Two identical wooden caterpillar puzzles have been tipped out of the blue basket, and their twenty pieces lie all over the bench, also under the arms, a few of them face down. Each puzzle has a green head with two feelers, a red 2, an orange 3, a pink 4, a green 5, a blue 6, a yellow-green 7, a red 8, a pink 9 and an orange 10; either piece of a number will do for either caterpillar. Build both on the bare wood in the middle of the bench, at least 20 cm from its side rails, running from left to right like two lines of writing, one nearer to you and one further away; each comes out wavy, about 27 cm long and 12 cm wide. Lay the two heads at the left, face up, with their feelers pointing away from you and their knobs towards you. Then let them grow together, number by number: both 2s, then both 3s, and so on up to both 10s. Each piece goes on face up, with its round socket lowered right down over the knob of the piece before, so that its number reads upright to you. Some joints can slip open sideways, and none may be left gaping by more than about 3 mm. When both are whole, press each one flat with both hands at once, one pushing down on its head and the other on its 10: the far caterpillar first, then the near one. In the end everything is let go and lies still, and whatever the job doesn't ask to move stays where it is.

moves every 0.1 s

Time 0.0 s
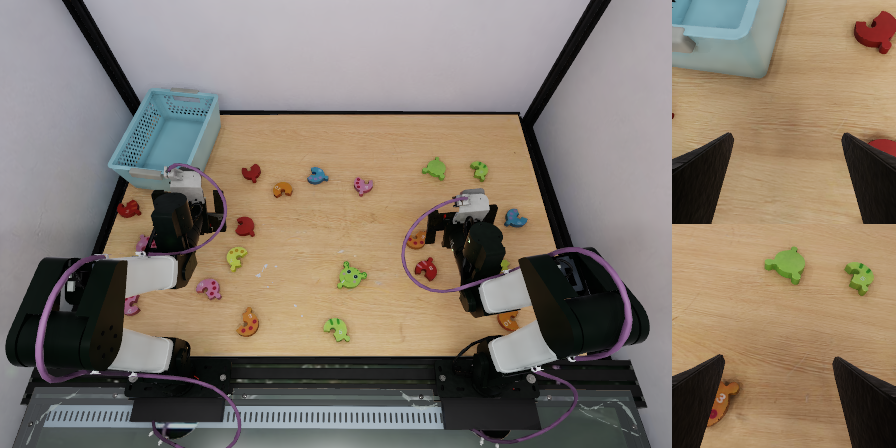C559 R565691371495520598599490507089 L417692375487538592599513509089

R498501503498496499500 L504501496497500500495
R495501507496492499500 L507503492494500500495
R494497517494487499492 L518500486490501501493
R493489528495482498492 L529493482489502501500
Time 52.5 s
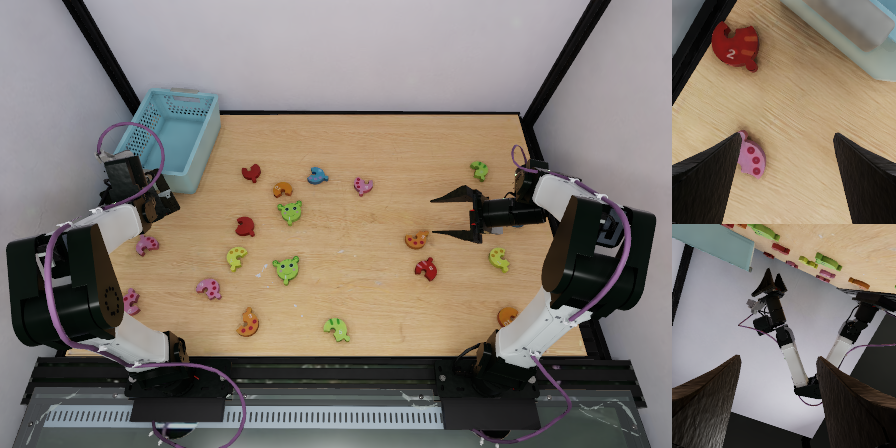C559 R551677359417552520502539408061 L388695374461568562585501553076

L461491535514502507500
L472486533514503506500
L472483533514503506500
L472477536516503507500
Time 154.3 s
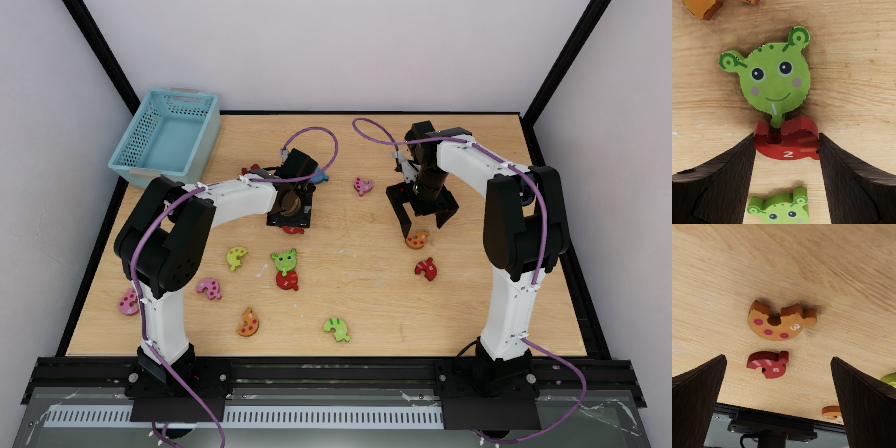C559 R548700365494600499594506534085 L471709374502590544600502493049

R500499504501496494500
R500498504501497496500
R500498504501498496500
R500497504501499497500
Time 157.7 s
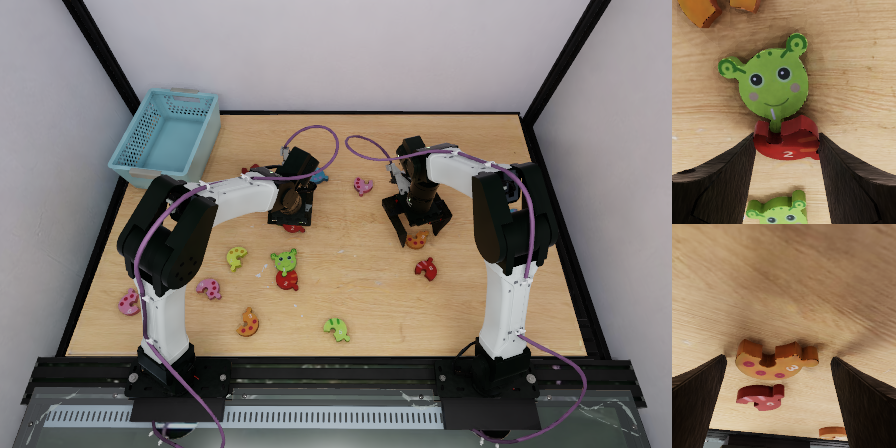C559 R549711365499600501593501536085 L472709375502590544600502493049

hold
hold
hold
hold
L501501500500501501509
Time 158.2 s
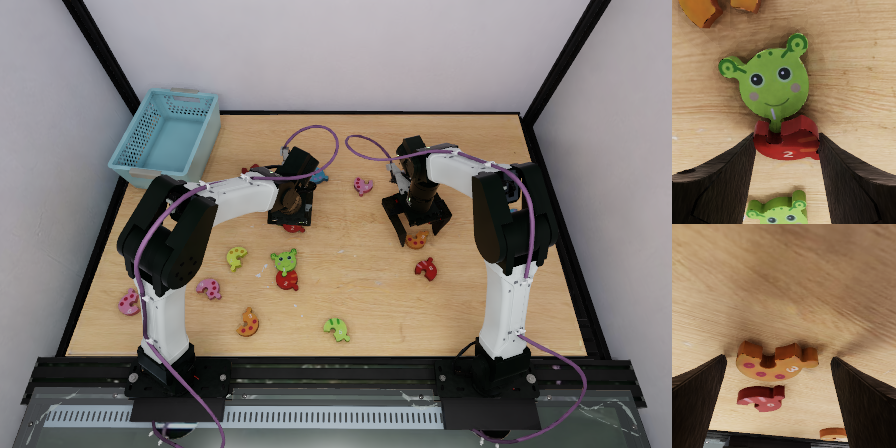C559 R548711365499600501594501535085 L471709375502590544600502493049

L502501501501503501500
L502501501
L501502501501501501500
L500503502501500500500
L500503502501499500500
L500503502
L500503503501498500500
L500503503
L500503503
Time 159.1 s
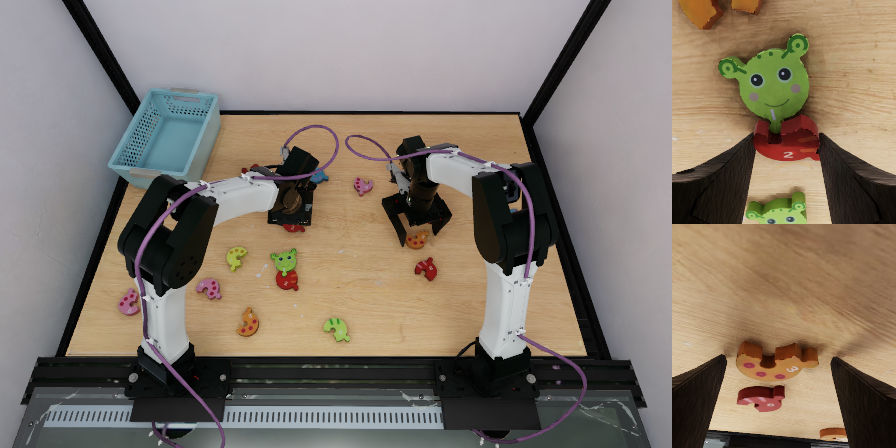C559 R548711365499600501594501535085 L471709375501590544600502494050

L500503502
L500502502
L500502501
hold
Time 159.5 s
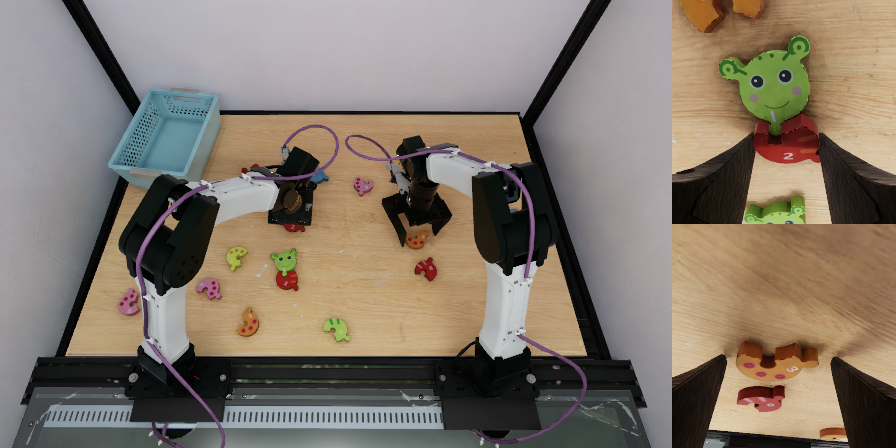C559 R548711365499600501594501535085 L471710376501589545600502495050

hold
hold
hold
hold
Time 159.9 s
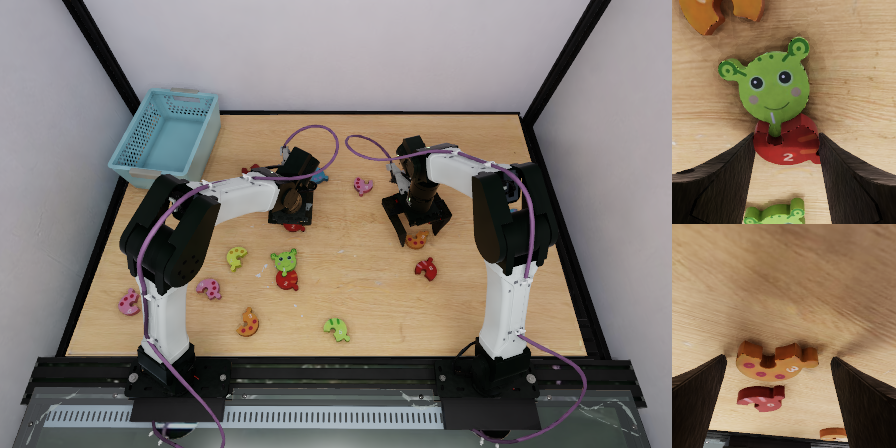C559 R548711365499600501594501535085 L472710376501589545600502495050

hold
L500500498
L500500498
L500500498500504502500
L500500498500508504500
L500501498500509505500
L500501498500510505500
L500501498500503502500
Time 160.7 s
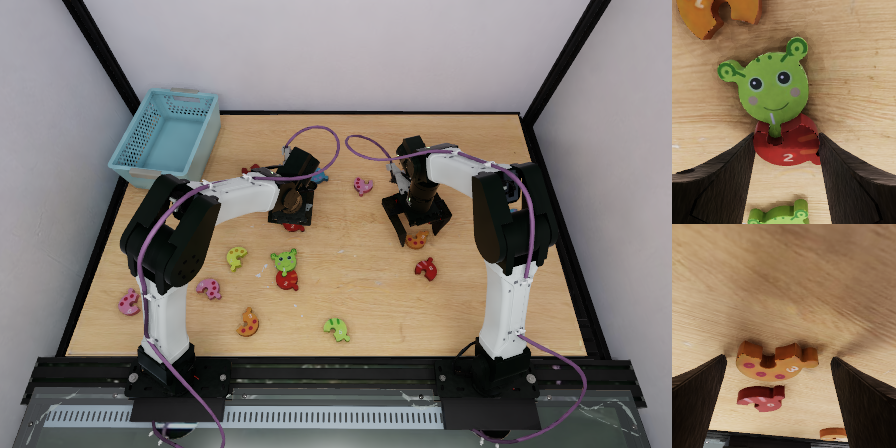C559 R548711365499600501594501535085 L471710376501589546600503492050

L499501499500496498500
L499501498500490495500
L500501498500486493500
L500501497500491495500
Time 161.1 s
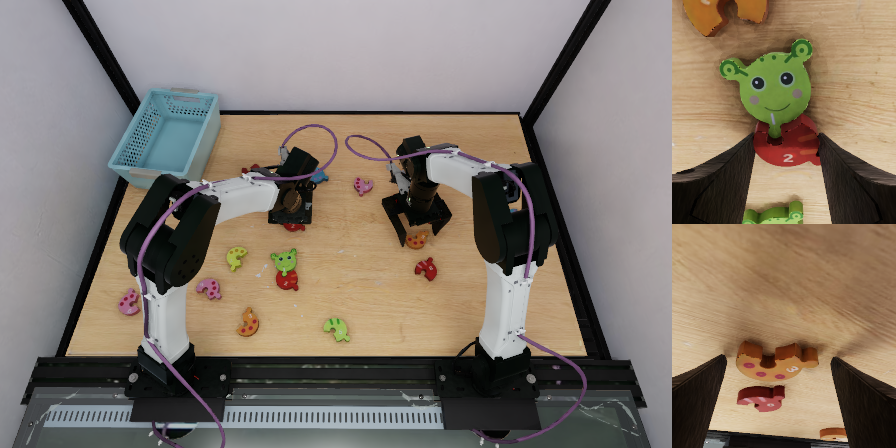C559 R548711365499600501594501535085 L471710377500589546600500499050

L501501496499497498500
L501500496499504502500
L501500496499508504500
L501500496499507504500
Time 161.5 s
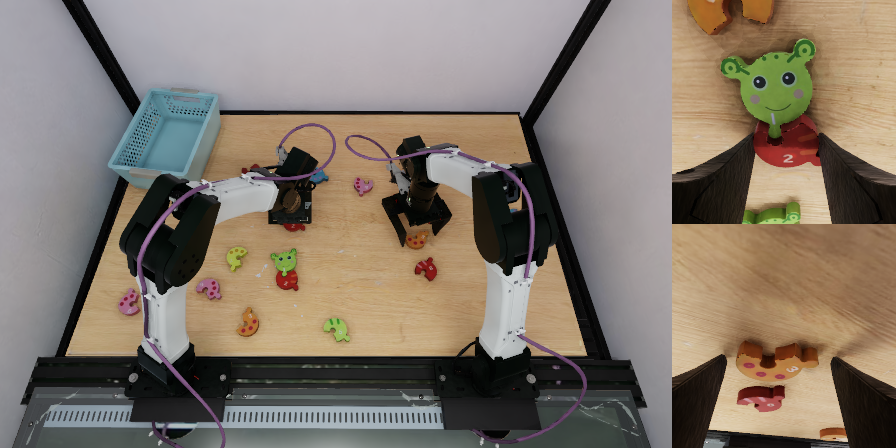C559 R548711365499600501594501535085 L471710377500589546600500500050

L501500496499507503500
L500500496499505503500
L500500497499505502500
L501500496499505502500
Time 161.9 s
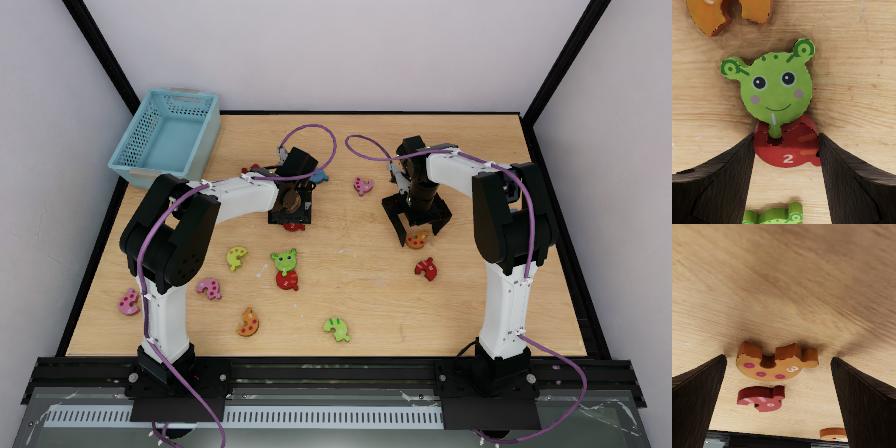C559 R548711365499600501594501535085 L471710377500589546600501499050

L501500496499504502500
L501500496499504502500
L500500497
L500500497
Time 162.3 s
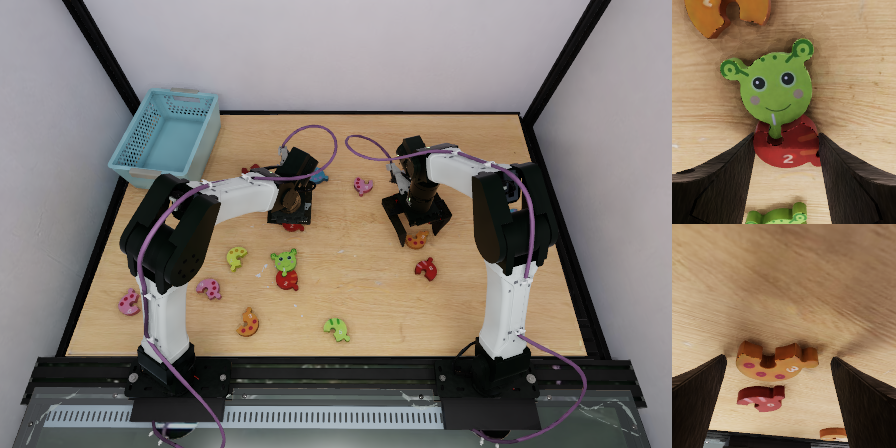C559 R548711365499600501594501535085 L471710377500589546600502496050

L501500497
L501500497
L501500497
L501500497
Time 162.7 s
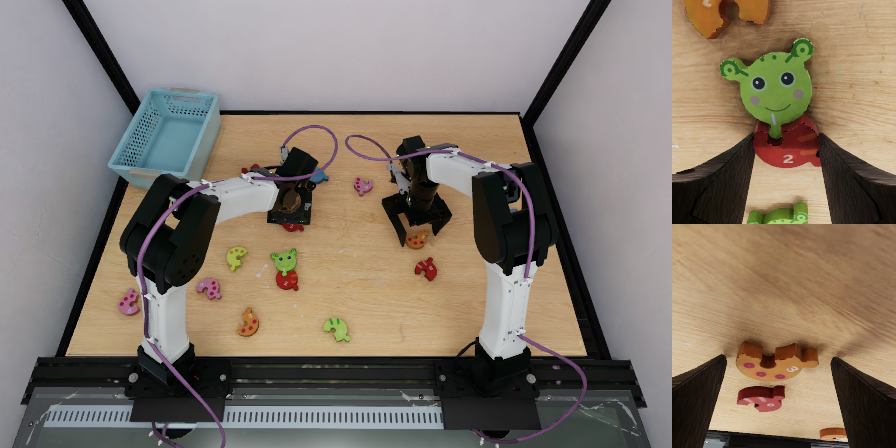C559 R548711365499600501594501535085 L471710377500589546600502495050

R500500500499500500463 L501498498500500499526
R500500500499500500463 L502496498501500499526
R500500500499500500474 L501495499501500499520
R500500501500500500488 L502495499
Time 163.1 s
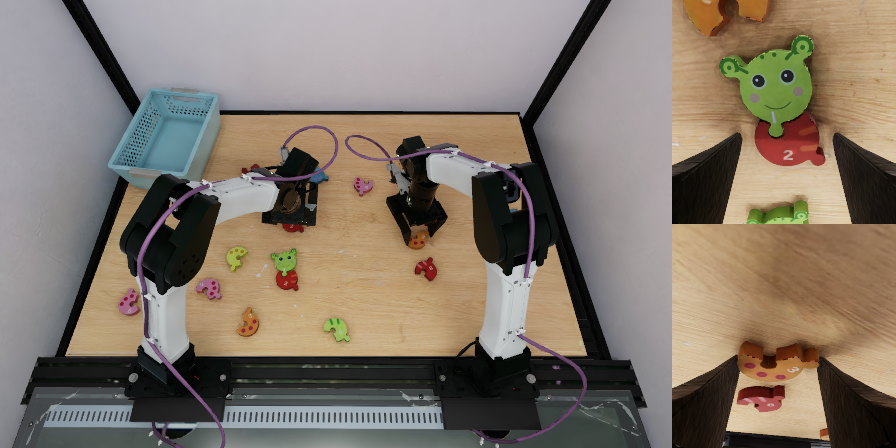C559 R548711365499600501594501535062 L471710376500589546600503495075

R500491501501500500488 L502482497503499497500
R499483502503500501488 L503470495505499496500
R498465506507500502490 L504455495508499494500
R496448511512500504490 L507440500511499492500
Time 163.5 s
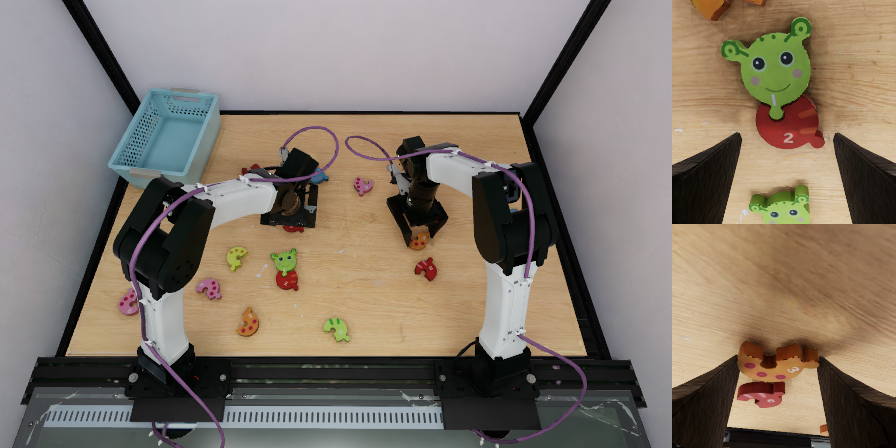C559 R549710364499600500594501535062 L471706374501589546600502494076

R494443513515500505490 L502444505510498491500
R492444514516500505490 L495457505506496491500
R483459505514498506490 L479470503501493492500
R474474497511497506490 L467476501497491492500
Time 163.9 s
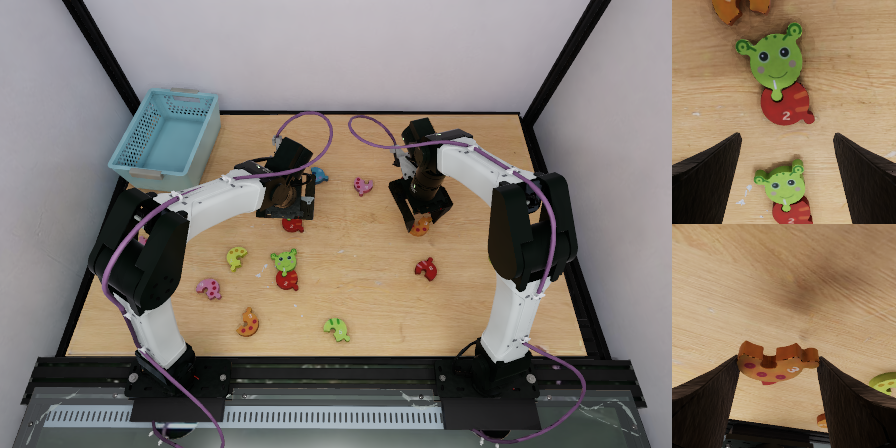C559 R547698367496599511593500536062 L471697373505587550600498494076

R465480487509495506490 L458477503496488491500
R460481481509494507490 L458478503497489492500
R460480480510494508490 L465482502497490492500
R459479480511494509490 L470487500497492493500
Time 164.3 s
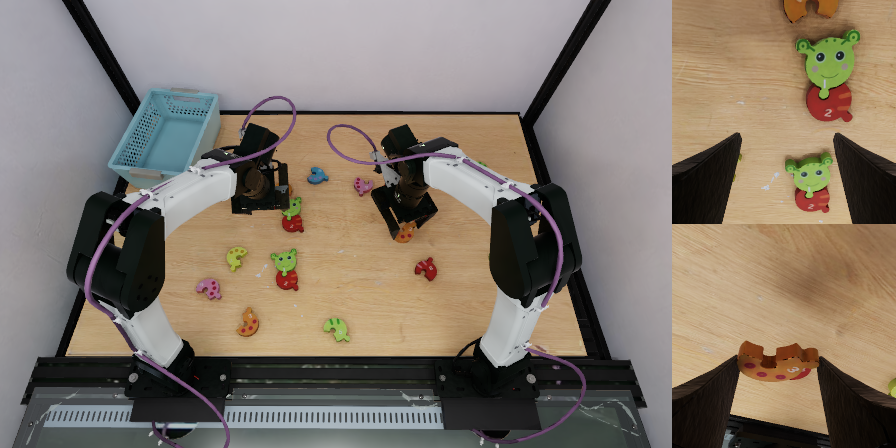C559 R536694360492598515590501544062 L457693374503590544600493507076

R458480481511494509490 L473490501497493494500
R457482480511493509490 L473490502498493494500
R456486480511493509490 L475491503499494494500
R456490479510493509490 L477492504500494495500
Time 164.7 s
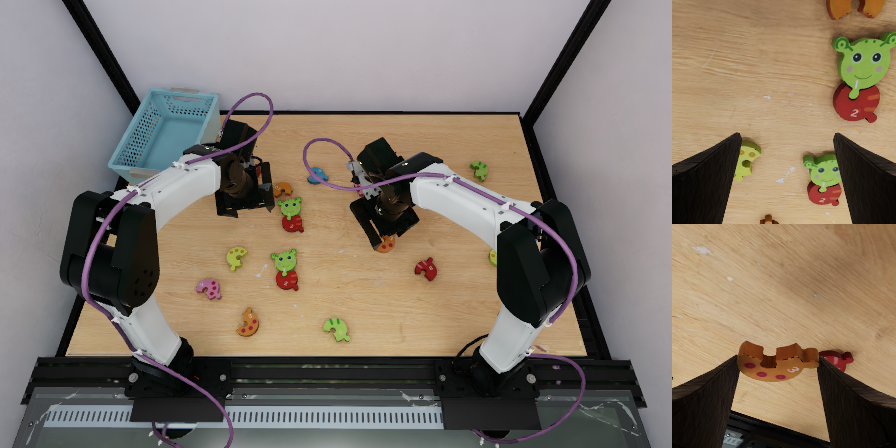C559 R524691352485597520585502553062 L448694374502592539599491515076

R457491480511494509490 L479492505501495495500
R468491489509496508490 L486492504502496496500
R469493490509497508490 L487493504501497496500
R467494490510496507490 L487495503501496496500
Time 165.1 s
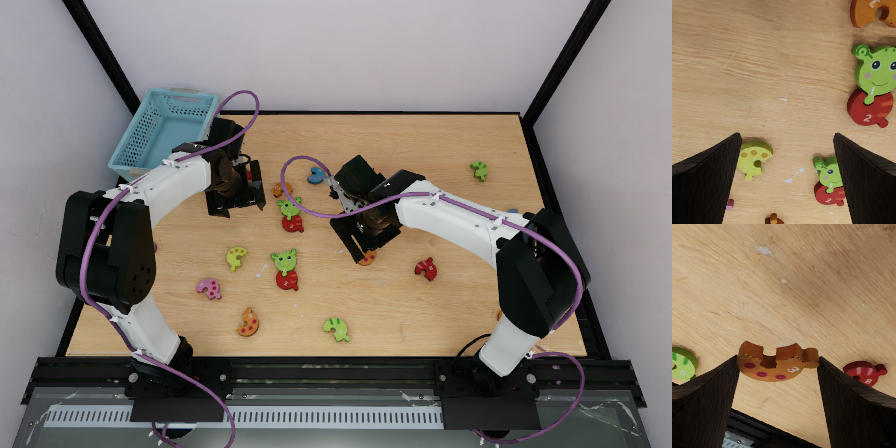C559 R514691345479595522580504560062 L444694374502593537598490519076

R461496484510495508490 L484496504500496496500
R468494487509495507490 L487496504501496497500
R468496489509496508490 L487498504501497497500
R469497490509497507490 L487501504500497497500
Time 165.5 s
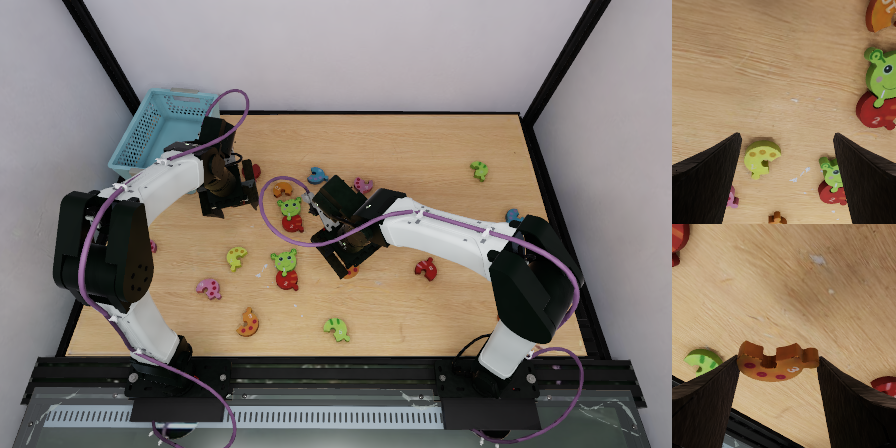C559 R504693339475594523575504566062 L440694374502593536597489522076

R470499490509497507490 L487502504500497497500
R465501485509495507490 L485503503499496497500
R465505485508495507490 L486504503499496498500
R467511487508495506490 L487503502499496498500
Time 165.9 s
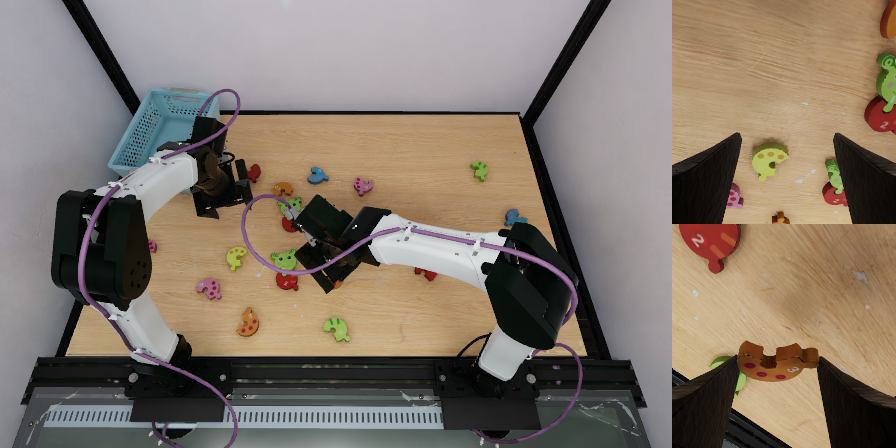C559 R495694332469592525569503572062 L437695374502594535596489525076

R467517487507495504490 L486503503500496498500
R471518490506496504490 L488501503500497497500
R472515493506497504490 L488501504500497497500
R474510499506498506490 L492501503500498497500
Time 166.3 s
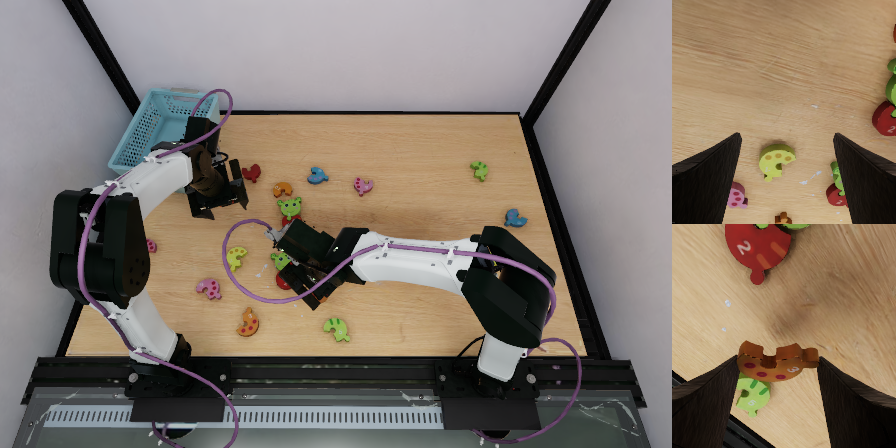C559 R488700326467591525563501577062 L434696374502594534595488528076

R475507504506499507490 L495501503
R480503506506500506490 L497499503
R482503509505501506490 L497498504
R483502509505501506490 L497498504
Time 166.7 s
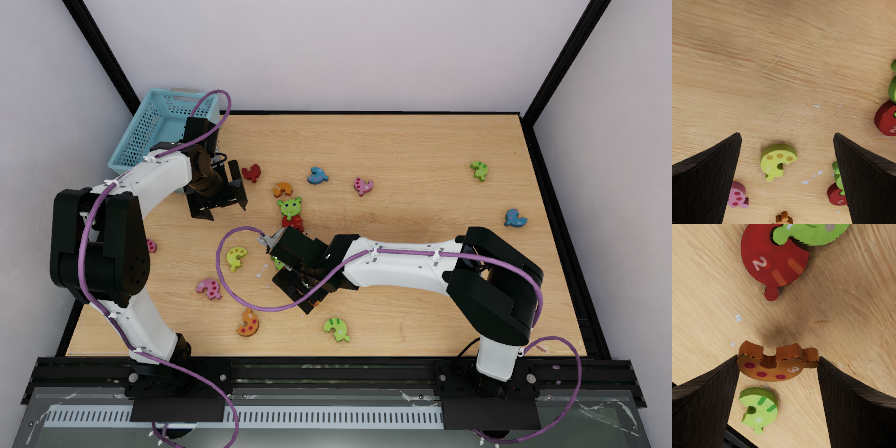C559 R484703326466590526562501578062 L434696374502594533595488528076

R484500510505501506490 L497498504
R485500510504501505490 L497498504
R486499511504501505490 L498499504
R486498511504501505490 L499499504
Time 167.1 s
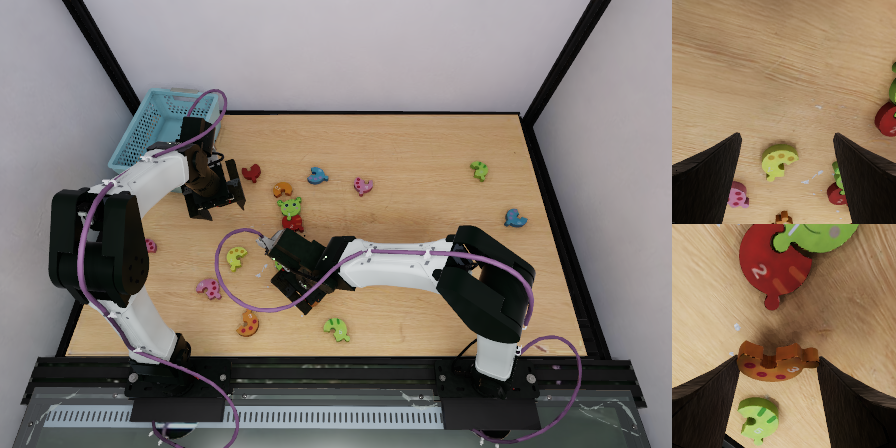C559 R483706327466591526562501578062 L433696374503594533595487529076

R486498512504501505490 L500499503
R485496513505501506490 L501499503
R485495513505501506490 L500499503
R485494512505501506490 L500499503
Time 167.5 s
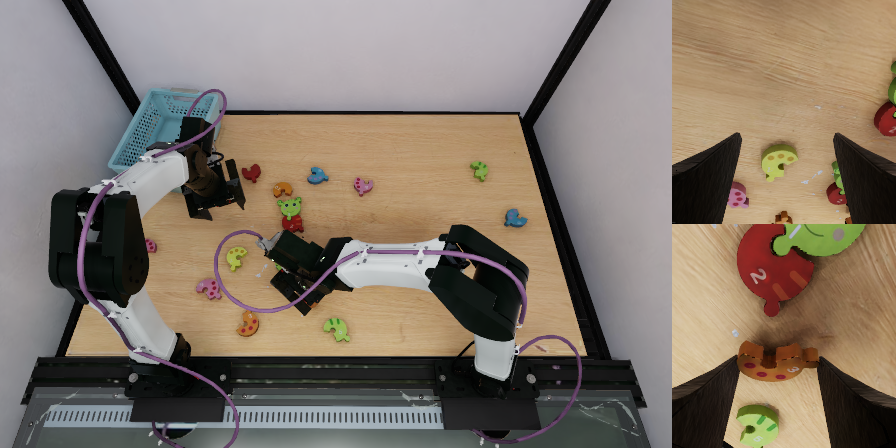C559 R483708327467591525562501578062 L433696374503594533595486529076

R486493512504501506490 L500499503
R487492511504501506490 L500499502
R487491511504501506490
R487491510504501506490
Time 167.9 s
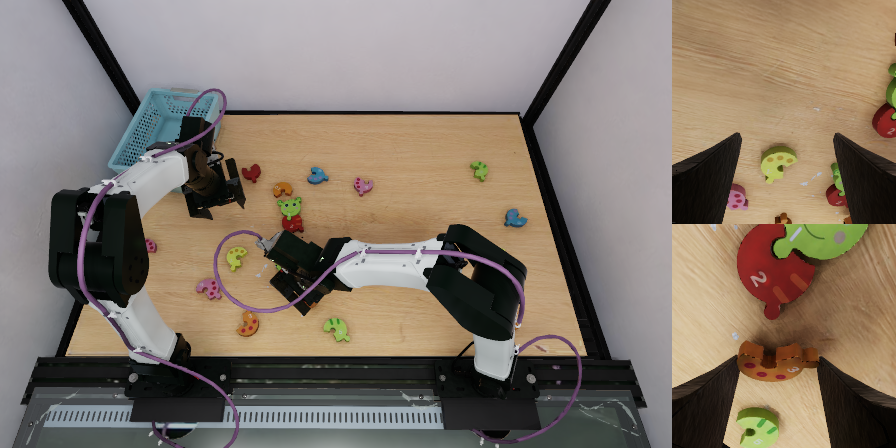C559 R482708327466591525562501578062 L433696375504594534595486528076

R488491510504501506490
R489492509504501505490
R492493507503501504490
R496496504502501502490
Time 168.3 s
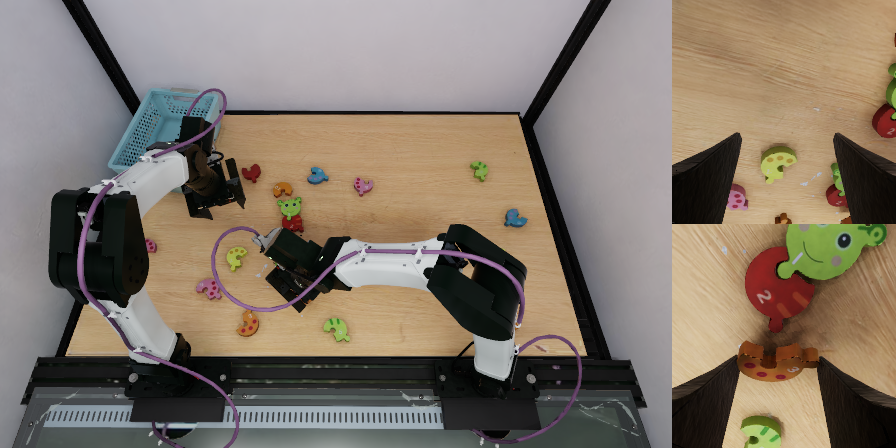C559 R479706329462588528562502578062 L433696375504594534595486528076

R499497503
R501499501
hold
hold
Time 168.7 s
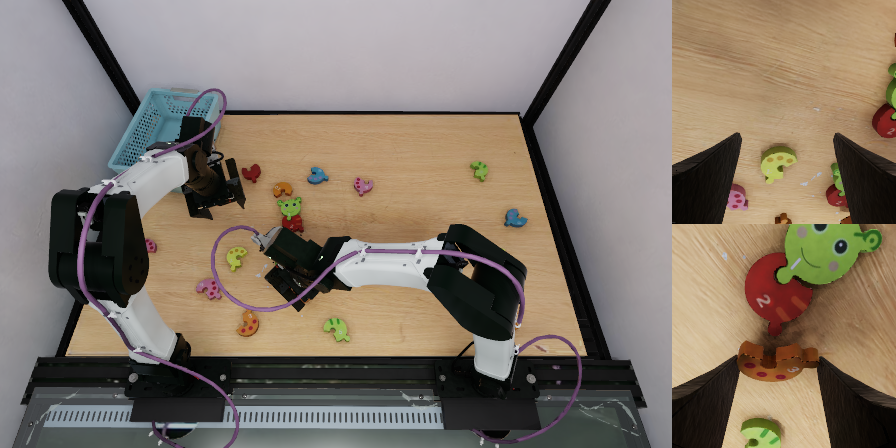C559 R479706329462588529562501578062 L433696375504594534595486528076

hold
R501501502
R500503504500501500490
R499504504
R498506505
R498507505
R499508504
R500507503
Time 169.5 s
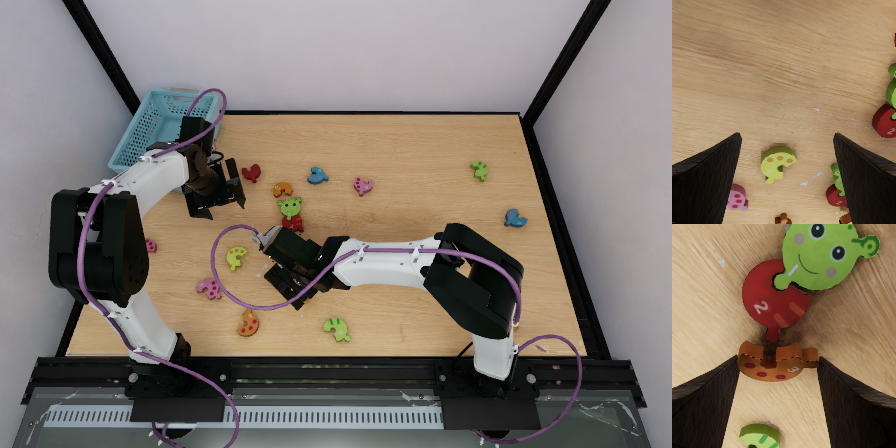C559 R478707330462588529563501578062 L433696375504594534595486528076

R499505503
R499505504
R498505505
R498505505
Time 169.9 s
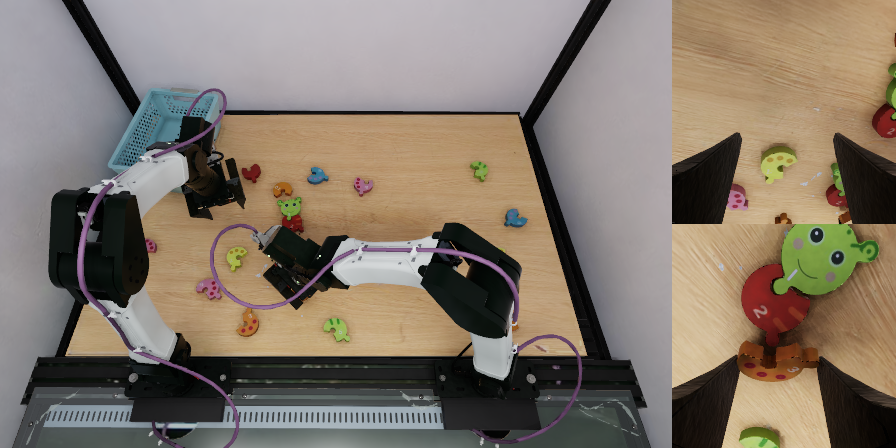C559 R478707331462588529563501578062 L433696375504594534595486528076

R498504505
R498504504
R498503504
R499504503
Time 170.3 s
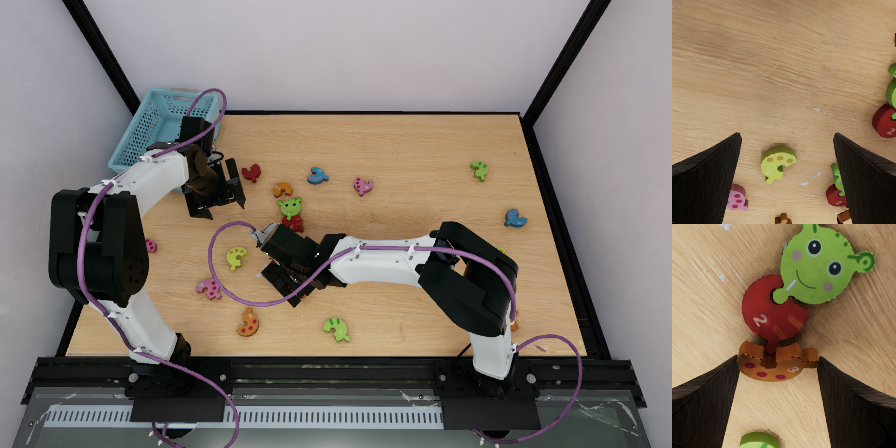C559 R476707332461587530563502577062 L433696375504594534595486528076

R500504502
R502505501
R503505501
R504505501498500497490
R504505500498500497490
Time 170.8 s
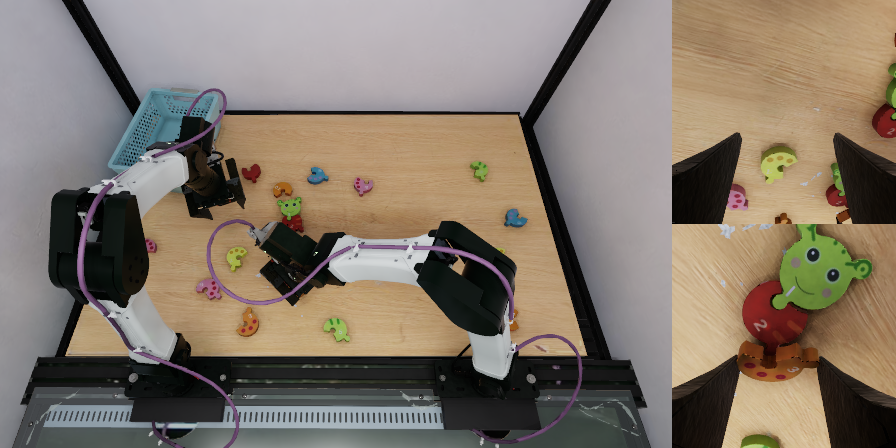C559 R476707333461587530564502577062 L433696375504594534595486528076

R504505499498499497490
R504505498
R504504497
R503504497
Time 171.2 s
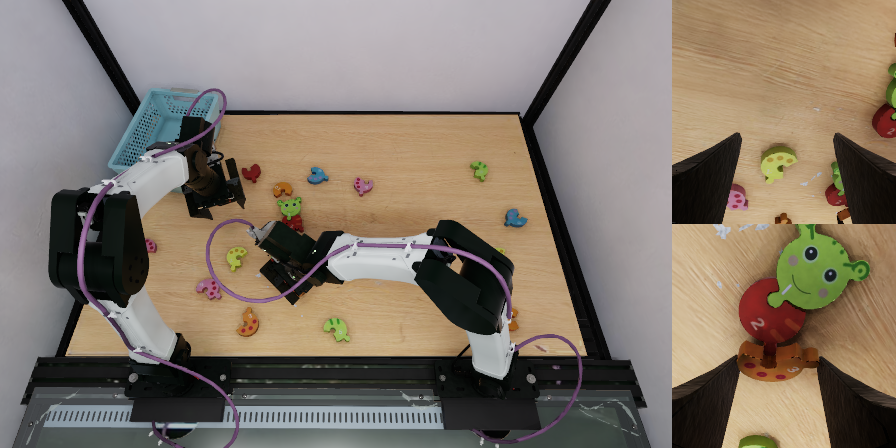C559 R476707333462587530563501577062 L433696375504594534595486528076

R503504497
R503503497
R503503497
R503503498
R502503498
R502503498
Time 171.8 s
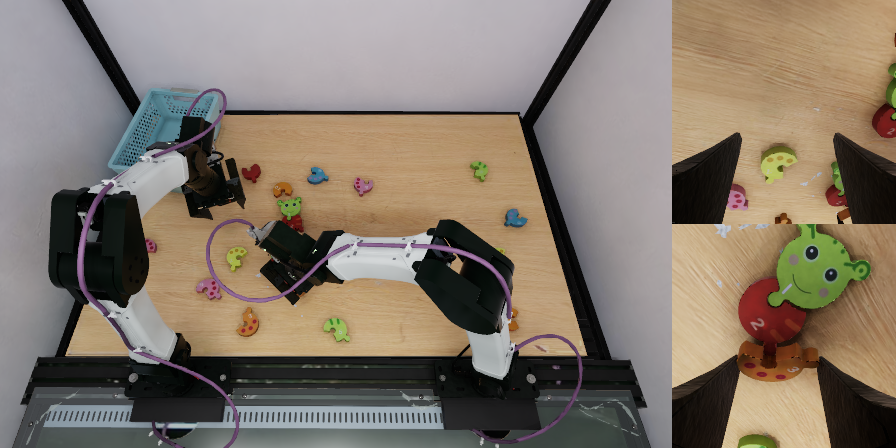C559 R476707333462588529563501578062 L433696375504594534595486528076

R502503498
R502503498
R502503498
R502503498
R502503498
R502503498
R502503498
R503504496
R503504494497499499490
R503506494
R503506495
R503506495
R503506495
R503506495
R503506495
R503506495
R503506495
R503506495
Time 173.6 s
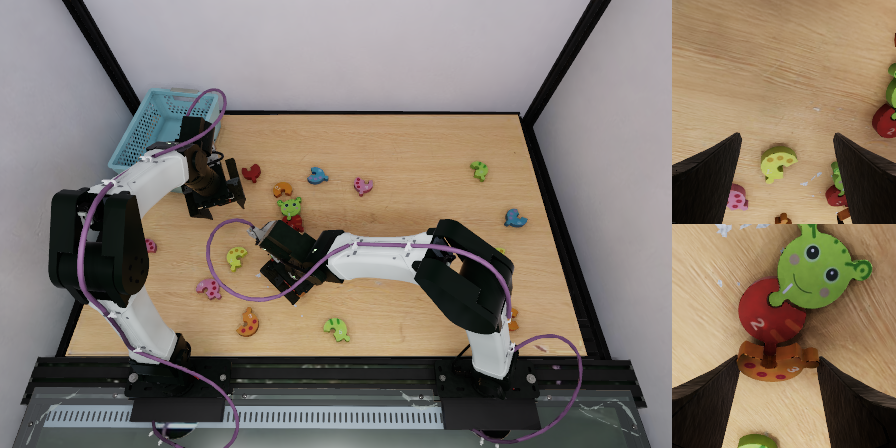C559 R476707333462588529563502578062 L433696375504594534595486528076

R503506496
R503506497
R504506497
R504506497
R504506497
R504506497
R503506497
R502498498500500500490
R500490499501501502490
R501490498
R502489498
R506488494501501501490
R509488491502500500490
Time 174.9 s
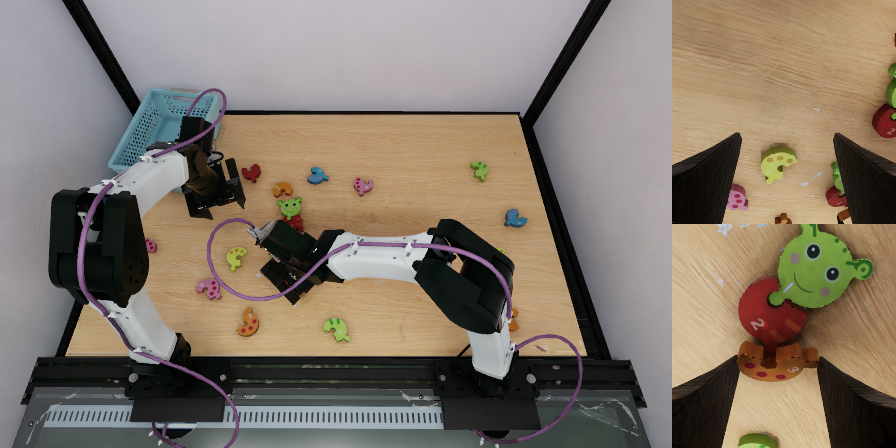C559 R477707332462588528563503578062 L433696375504594534595486528076

R511487490
R507484492504500501490
R504485493504500501490
R502486495504501502490
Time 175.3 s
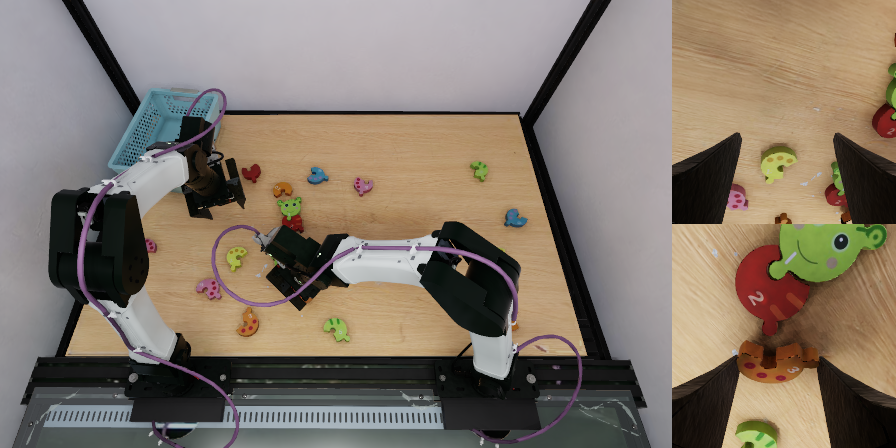C559 R480708330464590526562502578062 L433696375504594534595486528076

R499487499504501503490
R498488502504501503490
R496488503503501503490
R495489504503501503490
R495489504503501503490
R495489505504501503490
R496489505504501503490
R496489505504501503490
R496489505504502503490
R496489505504502503490
R495489504503501503490
R495489504503501503490
R496490504503501503490
R496490504503501503490
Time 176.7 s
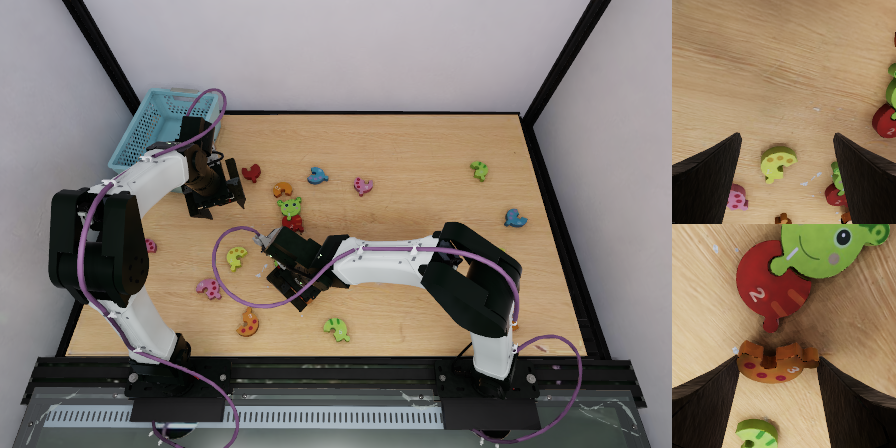C559 R480708329464590526562502578062 L433696375504594534595486528076

R496490504503501503490
R495490504503501503490
R494491503502501503490
R494493502
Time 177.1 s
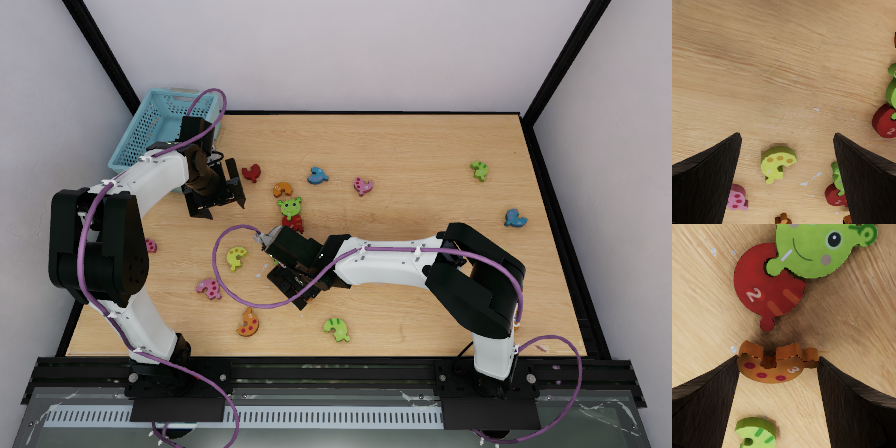C559 R480707330464589528563501578062 L433696375504594534595486528076

R495496501
R495497501
R496497501
R496497502
R496497502
R496497502
R496497502
R496497502
R497498501
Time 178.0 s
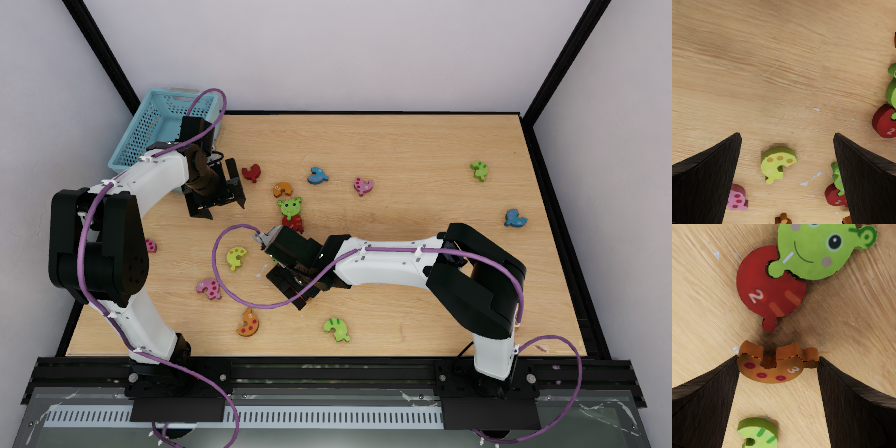C559 R480706330463589529563501578062 L433696375504594534595486528076

R497498501
R498499501
hold
hold
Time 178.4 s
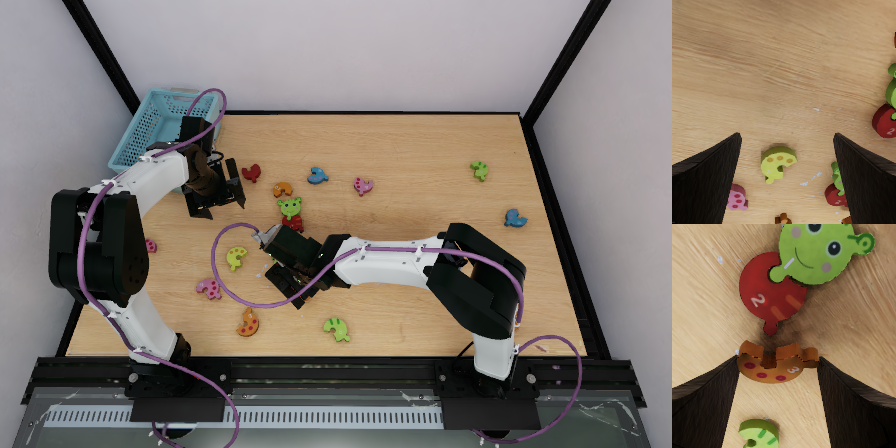C559 R479706330462588529563501578062 L433696375504594534595486528076

hold
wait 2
R497502500503500502490
R494503501505500505490
R495506502505500504490
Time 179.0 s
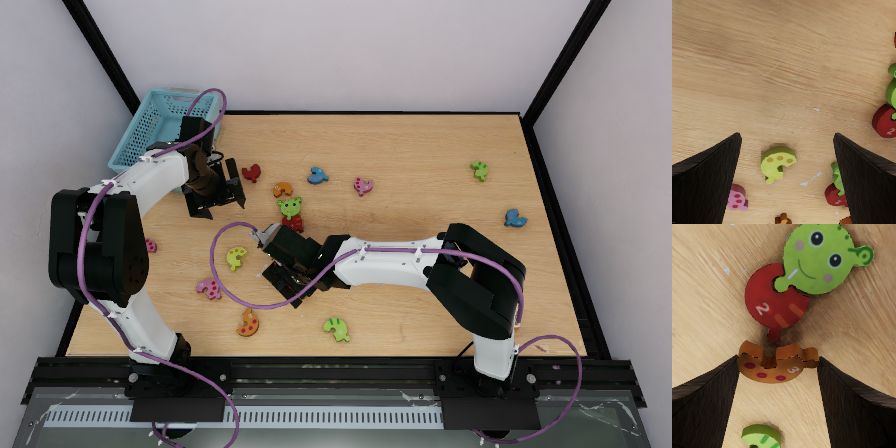C559 R477705331459586531563502578062 L433696375504594534595486528076

R501511501
R506512501501501499490
R508513500
R509514500499501497490
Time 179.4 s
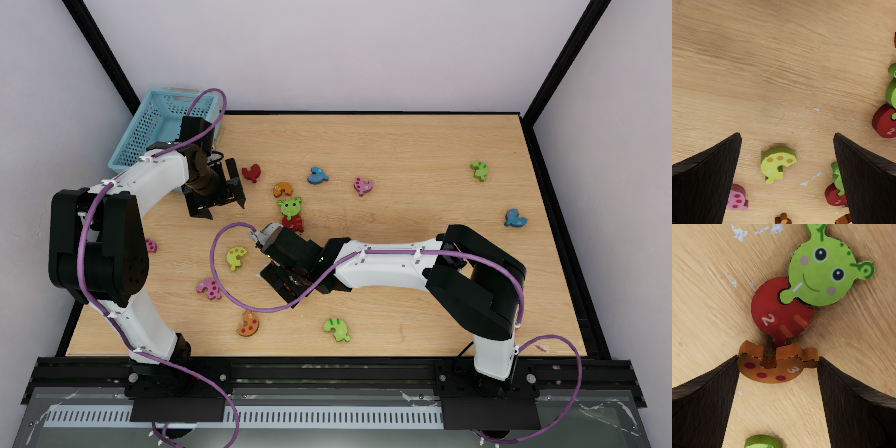C559 R475705331456584533562502578062 L433696375504594534595486528076

R510515500499501496490
R510515501499501496490
R509515501499500495490
R508515502499500495490
R507515503499500496490
R506515503499501496490
R505515504499500496490
R504514503499500496490
R504514504499500496490
R504514503499500496490
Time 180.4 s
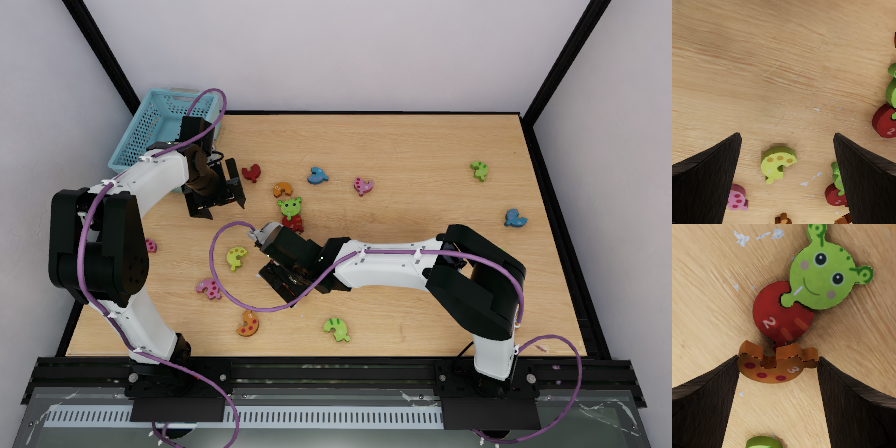C559 R474704332455583533562503578062 L433696375504594534595486528076

R505515502498500495490
R506516502498500495490
R507516502498500495490
R508517501498500495490
